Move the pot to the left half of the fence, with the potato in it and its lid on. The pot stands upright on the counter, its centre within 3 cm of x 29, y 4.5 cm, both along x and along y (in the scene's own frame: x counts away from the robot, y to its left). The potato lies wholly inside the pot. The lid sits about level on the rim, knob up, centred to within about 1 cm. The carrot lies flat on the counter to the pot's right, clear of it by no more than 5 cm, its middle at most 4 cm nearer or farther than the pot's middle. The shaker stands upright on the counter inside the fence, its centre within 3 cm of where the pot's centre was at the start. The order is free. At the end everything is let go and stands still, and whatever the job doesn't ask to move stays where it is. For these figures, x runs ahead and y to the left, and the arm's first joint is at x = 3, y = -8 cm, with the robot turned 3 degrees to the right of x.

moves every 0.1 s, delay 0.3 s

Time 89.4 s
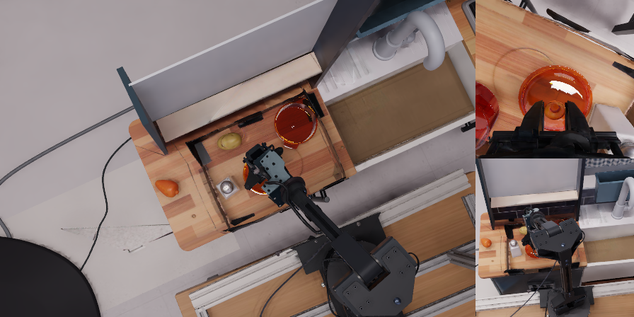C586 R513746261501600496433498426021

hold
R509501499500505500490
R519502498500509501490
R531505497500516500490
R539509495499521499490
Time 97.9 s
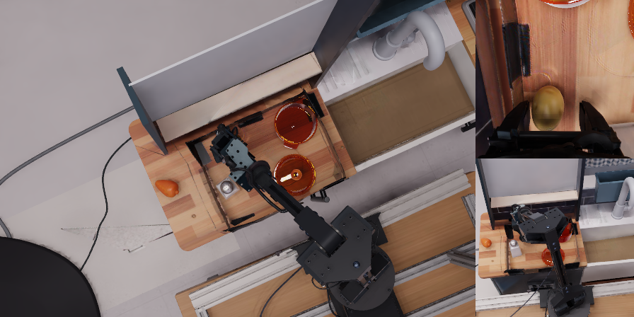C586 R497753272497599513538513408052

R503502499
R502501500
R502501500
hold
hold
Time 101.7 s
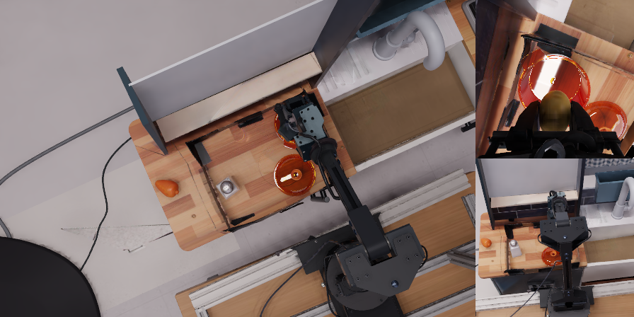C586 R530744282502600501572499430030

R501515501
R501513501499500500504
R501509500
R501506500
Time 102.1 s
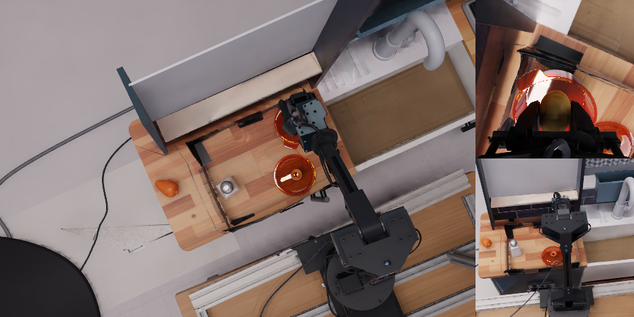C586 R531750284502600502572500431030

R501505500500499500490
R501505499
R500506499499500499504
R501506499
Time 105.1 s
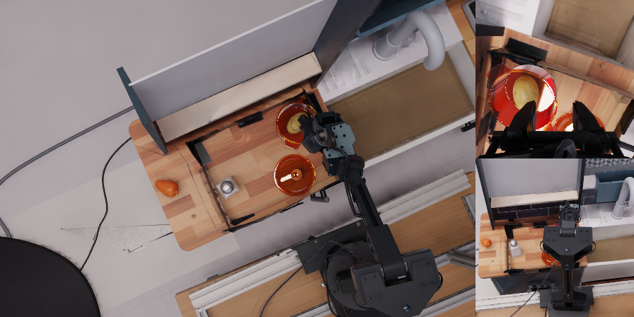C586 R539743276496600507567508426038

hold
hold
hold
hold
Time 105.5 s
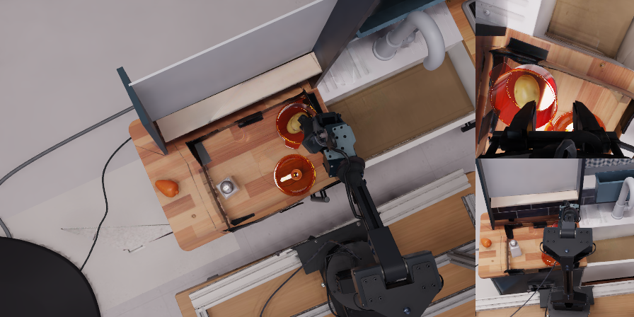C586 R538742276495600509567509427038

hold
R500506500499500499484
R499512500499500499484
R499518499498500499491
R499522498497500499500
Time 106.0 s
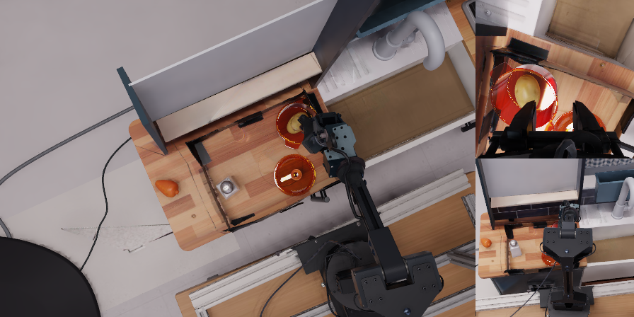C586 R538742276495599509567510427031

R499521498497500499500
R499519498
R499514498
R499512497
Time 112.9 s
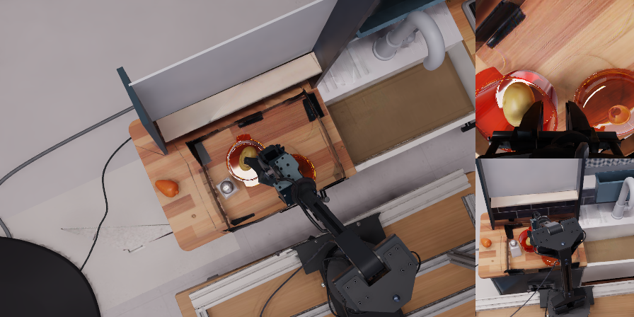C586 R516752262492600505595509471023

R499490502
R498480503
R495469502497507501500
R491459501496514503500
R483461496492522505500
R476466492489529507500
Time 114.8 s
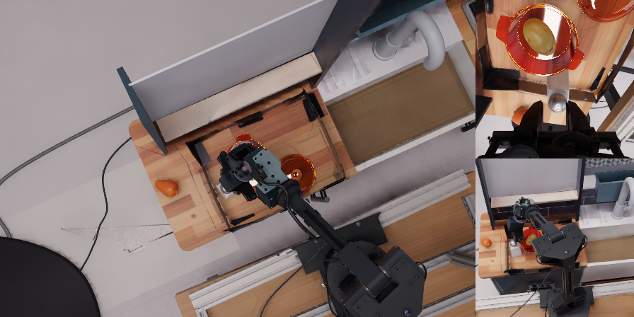C586 R499733255477596484559500419023

R499507498499500500529
R498514496499500500529
R498521494499500500518
R498525492
R500523492
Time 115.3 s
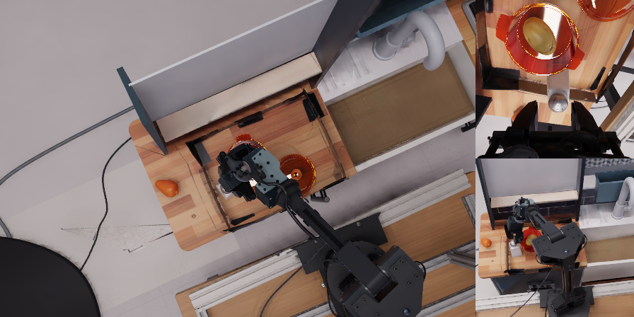C586 R497734255477596484558501419049

R500519493
R500514494
R501512495
R502507497
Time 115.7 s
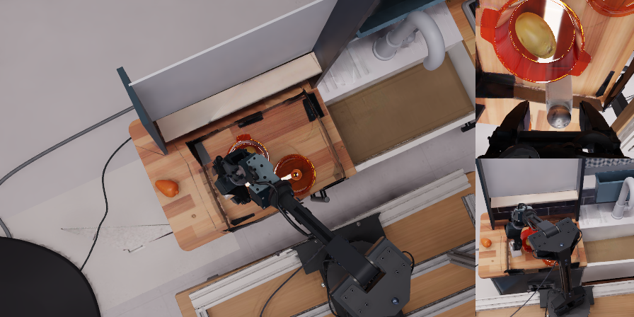C586 R496742253477596484558501418052

R503505497
R502503497
R502502498
R502502498
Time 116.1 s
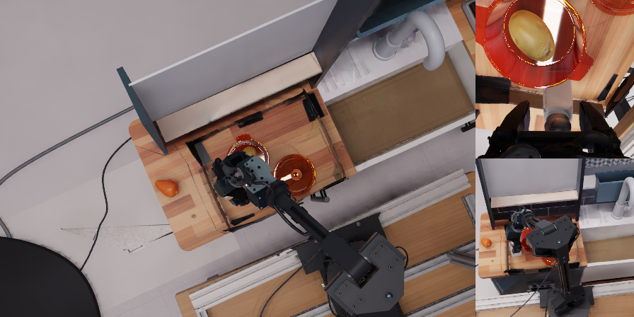C586 R496744252477596484558500419052

R502503498
R501502499
hold
R501500500500500499468
R500500500500499499468
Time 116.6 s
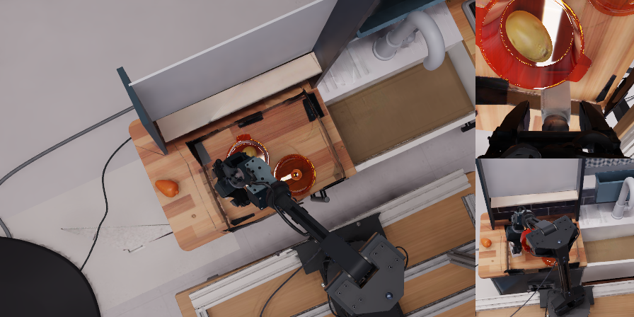C586 R496745252477596483558500419052

R500500500500500499480
R500500500500500500491
R500501500500499500491
R501501499500500499491
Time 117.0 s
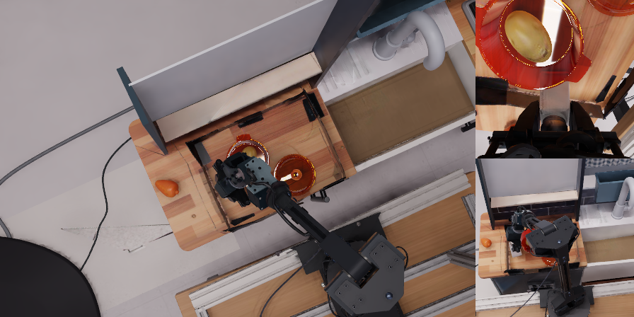C586 R496745252477596483558500419030

R500491501
R499482503
R498476503
R497472505
R497478504503500503490
R499488504503500502490
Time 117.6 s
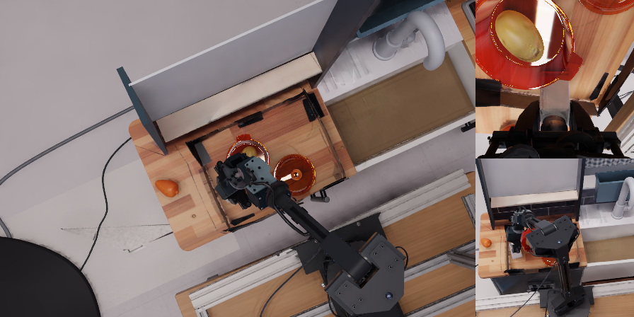C586 R497743251480596479558494419030

R499493504
R499493504
R499493504
R499493504
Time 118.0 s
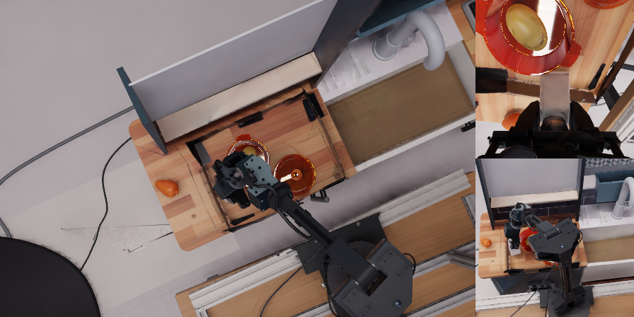C586 R496739251479596480558496419030

R500495503
R500497502
hold
hold
hold
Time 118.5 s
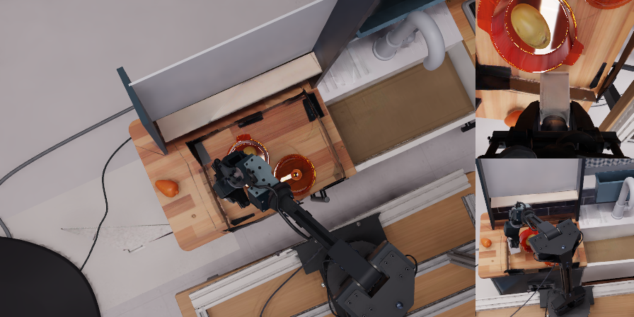C586 R496737251478596481559498419030

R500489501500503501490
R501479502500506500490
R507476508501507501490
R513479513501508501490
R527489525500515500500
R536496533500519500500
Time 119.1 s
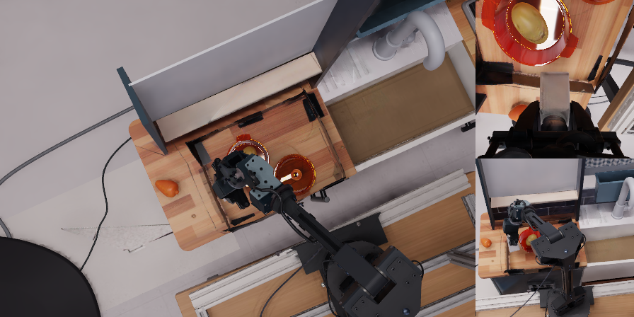C586 R496731252477596482555498416022

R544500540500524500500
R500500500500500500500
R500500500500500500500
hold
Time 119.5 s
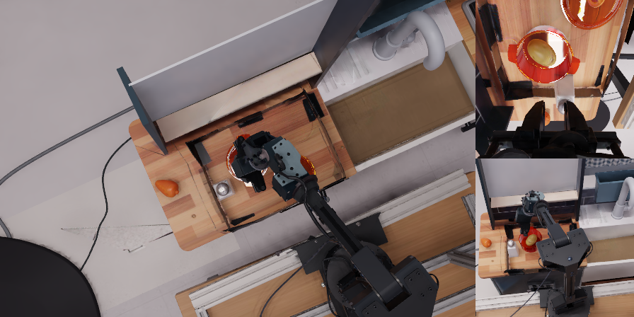C586 R508727264473596490533499406019

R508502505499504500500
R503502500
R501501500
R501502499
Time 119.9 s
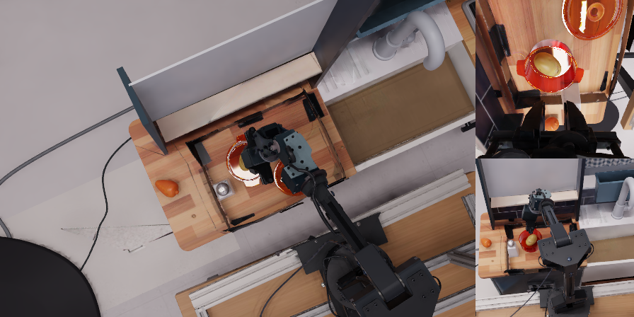C586 R508727264473596490534499406019

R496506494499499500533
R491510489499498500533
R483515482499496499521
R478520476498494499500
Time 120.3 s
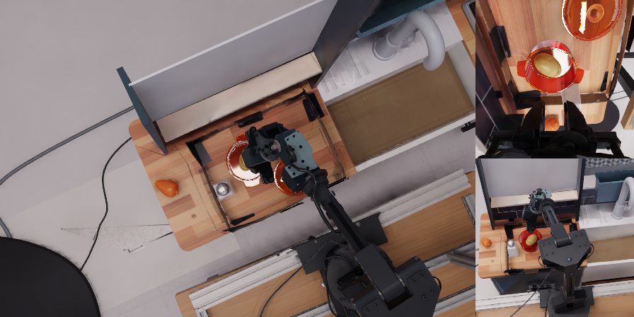C586 R508727264473596490533499406031

R480519477498494499500
R485517482498496499500
R492512489498498499500
R497508494
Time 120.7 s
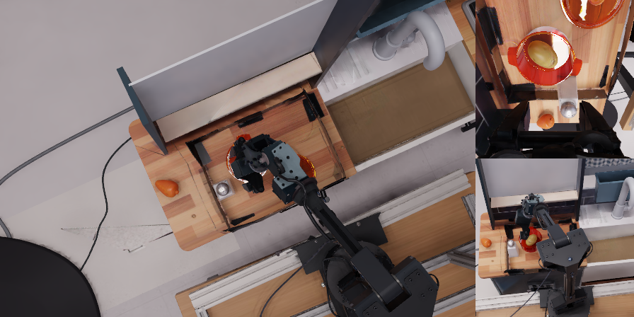C586 R502730258474596490538501408052

R499506497
R499505497
R499505497
R499506497
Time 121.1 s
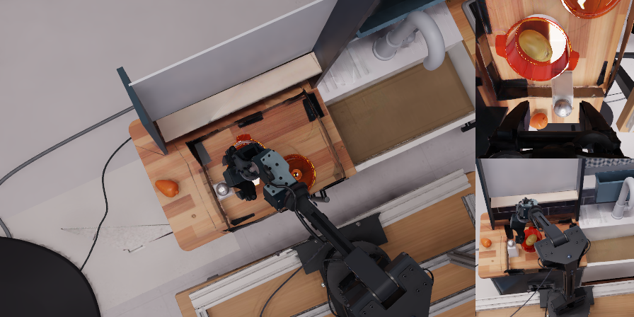C586 R500732256474596489540500408052

R499505497
R499503497
hold
hold
hold
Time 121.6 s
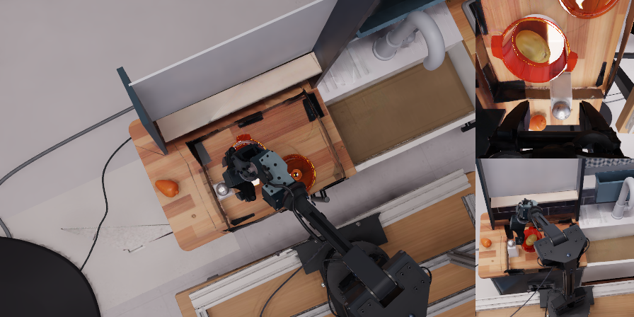C586 R500733256475596488540499408052

hold
R494505494
R487510487500499500500
R487518487
R491524492500498499500
R495523495
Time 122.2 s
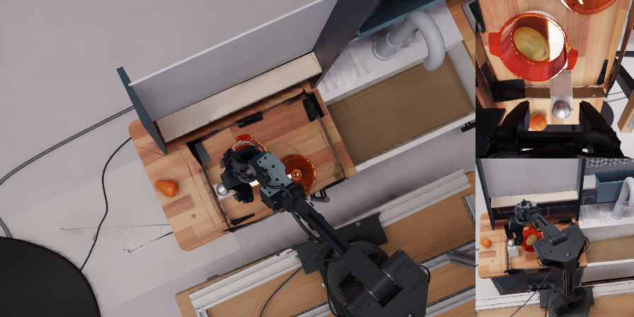C586 R497735254474596488540499408052

R496518497
R497511498
R499508498
R500504499
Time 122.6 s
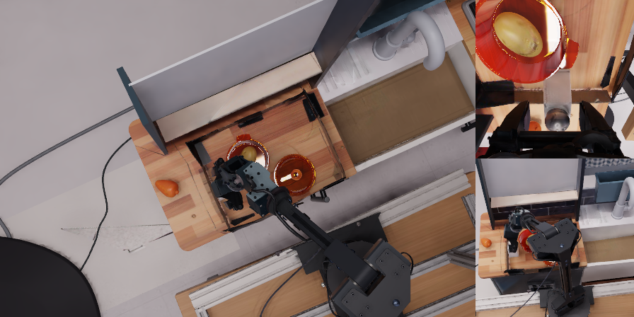C586 R494743252475596488539499408052

hold
hold
hold
R500500500501499501464
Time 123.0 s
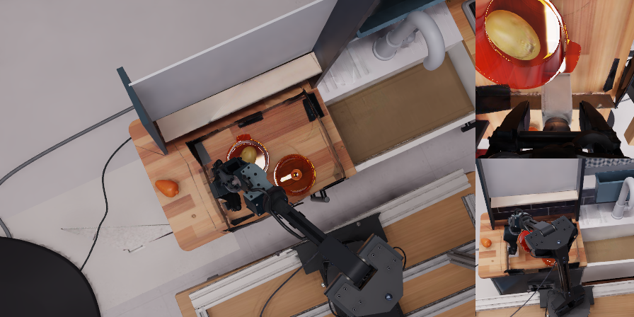C586 R494745251475596488540499408052

R500500500501499501464
R500500500500500500476
R500500500500500500486
R500500500500500500486
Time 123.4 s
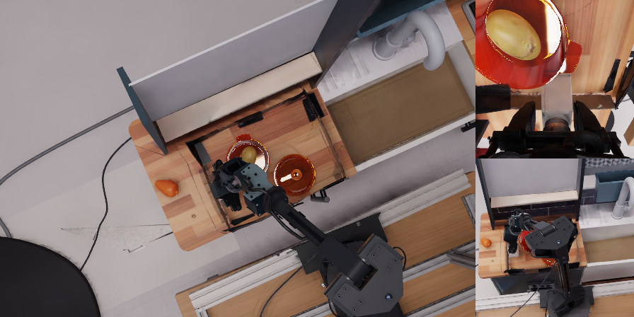C586 R494746251475596488540499408030

R500499500500500500486
R504492500
R507485500
R509480499
R509474499
R507482501
R504492503
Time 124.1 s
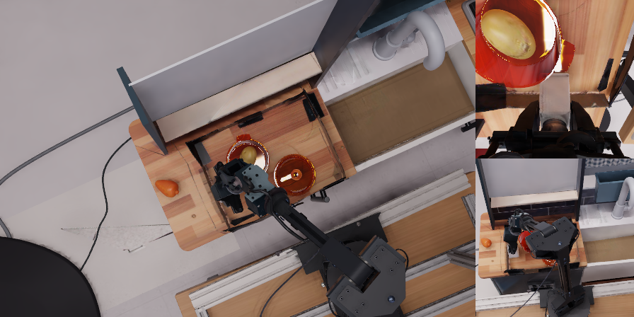C586 R494743249475596485542497409030

R503497503
R503497503
R503497503
R502497503
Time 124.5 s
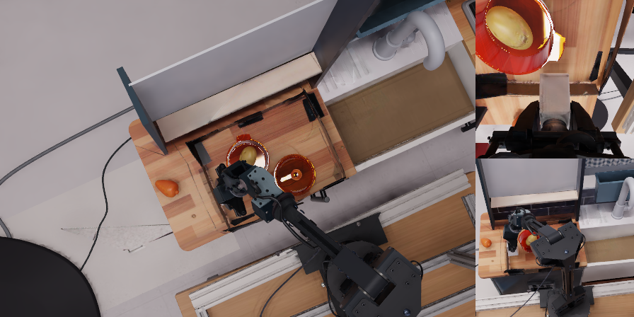C586 R495739249474596486542498409030

R501498502
R501498501
hold
hold
hold
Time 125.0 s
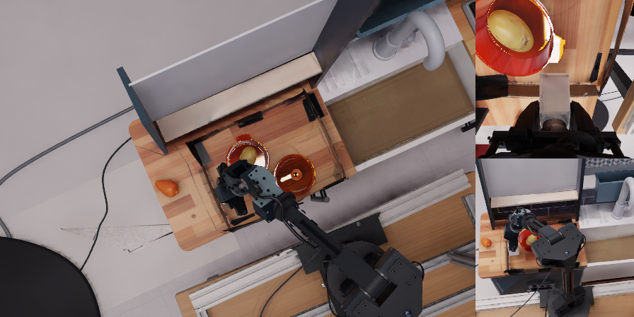C586 R496738249475596486541498409030

hold
R499488502500502500490
R498476503500504500490
R504473510501506501490
R510475517502507502490
R524486528502511501490
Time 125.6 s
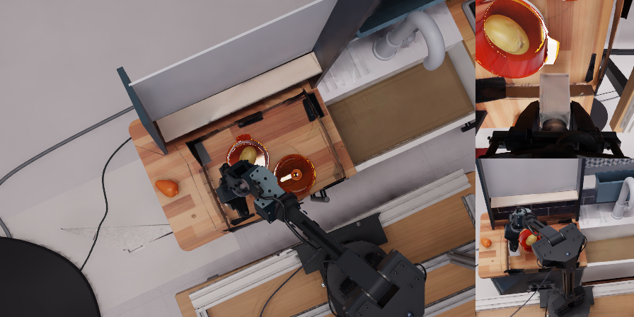C586 R497735249477596485538495408030

R532493536502515501490
R541498542501518501490
R545499544501520501490
R543506543500520501490
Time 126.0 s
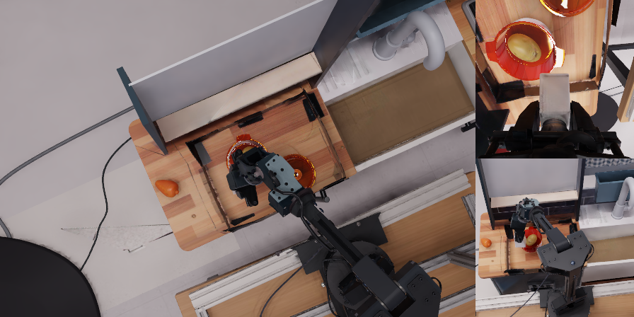C586 R505729258474596490524497403030

R540513542500519501490
R534524537500516500490
R529531532500515501490
R518530522500510501490
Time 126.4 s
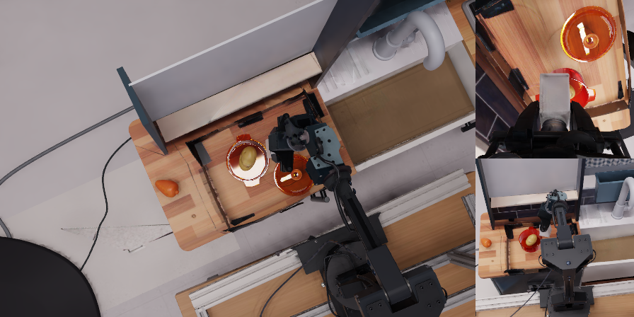C586 R523730274473596499500498400030

R512526515500507501490
R504522508499504501490
R502520504
R500515502
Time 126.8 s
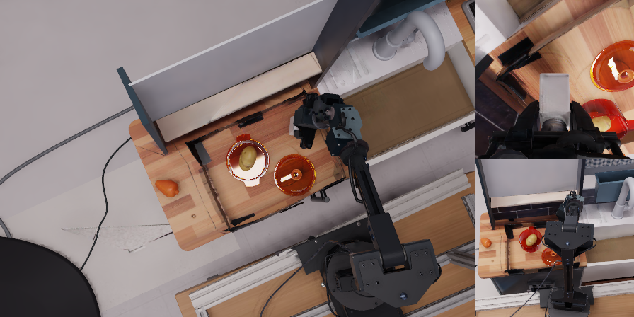C586 R531740283474596504485500401030

R500512502
R499508501
R499506500
R499505500
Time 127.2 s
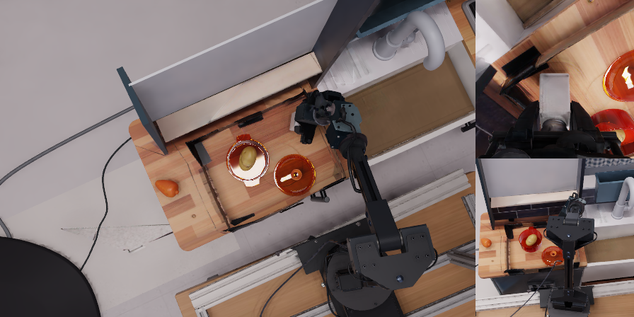C586 R532744285474596505484500401030

R499505500
R499505499
R499505500
R500503500
hold
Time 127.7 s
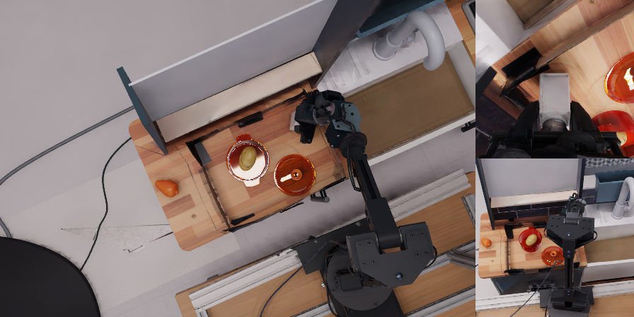C586 R532745285473596505483500401030

hold
hold
hold
hold
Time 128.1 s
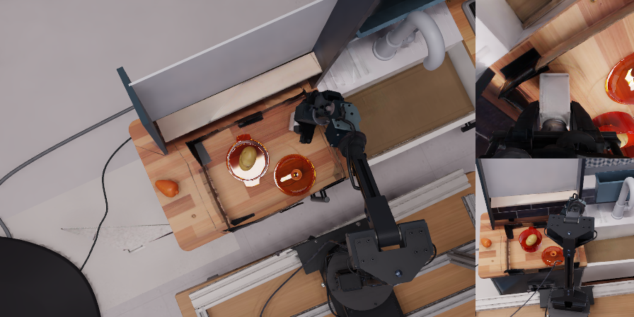C586 R532745285473596504483499401030

R500500500501500500514
R499500500500500500514
R500500500500500500511
hold
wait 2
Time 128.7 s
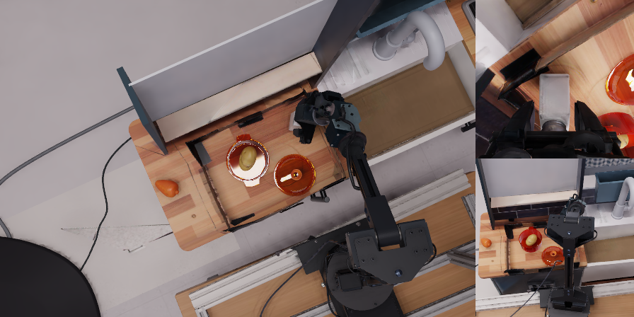C586 R532746285473596504483500401043

hold
R501490500
R503480500
R505469499500499499500
R506461501502499498500
R504465497503499496500
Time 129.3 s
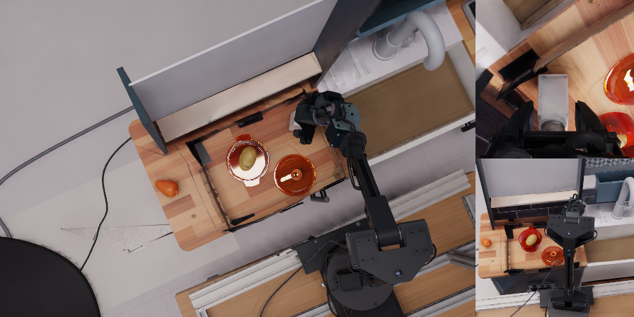C586 R532745284472596501483496402043

R501473491503499494500
R496483475502498492500
R493491462501496490500
R490505455499494488500
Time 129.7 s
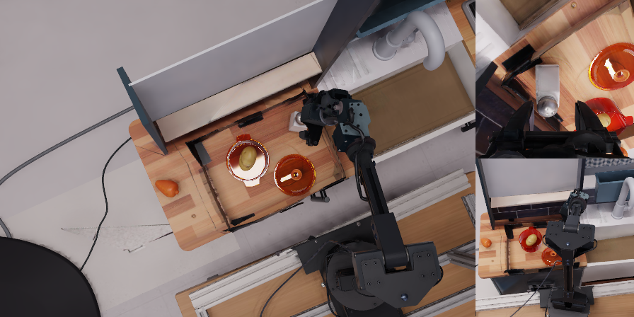C586 R534733282476597501482497402043

R491516457499494488500
R492526466500495489500
R494530474501495490500
R496526482500495493500
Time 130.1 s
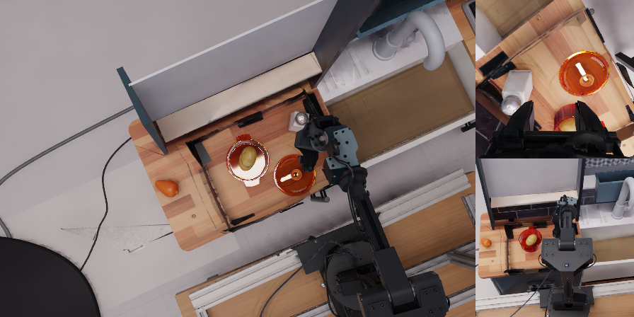C586 R532735267491600498484496401043

R497521486499496495500
R499512494500498497500
R500505497
R500501499
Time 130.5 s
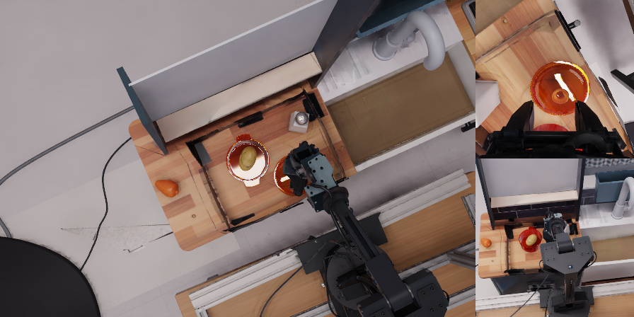C586 R529745260500600499487499401043

hold
R499503499
R500506499
R500508499
R500509498
